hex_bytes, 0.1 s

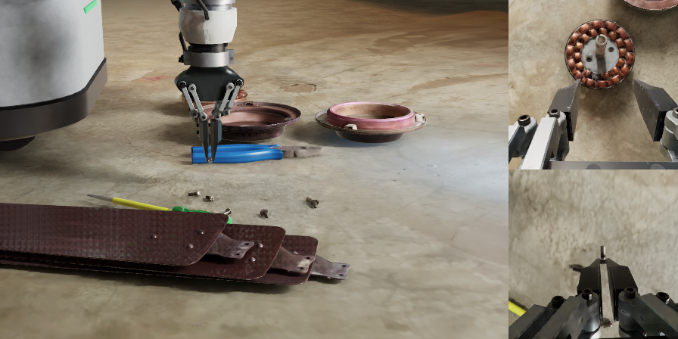R -63 312 1087, 0 100 0, 98 0 20, 7. L -124 167 1606, 32 90 -28, -65 0 -76, 45. Camera 363, 0 29 96, 100 0 0

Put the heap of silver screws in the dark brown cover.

8608647BA818802866FFF8008008008008008008B6
